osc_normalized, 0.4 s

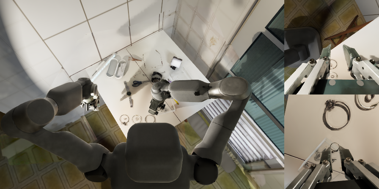R 367 -48 60, 0 0 -100, 42 91 0, 18. L 340 316 135, 0 0 -100, 100 -8 0, 26. Camera -39 25 1252, 39 2 -92, 3 -100 -1

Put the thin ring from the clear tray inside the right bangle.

[-0.216, 0.175, -0.047, -0.001, 0.001, -0.001, 0.69, 0.000, 0.000, 0.000, 0.000, 0.000, 0.000, 0.40]
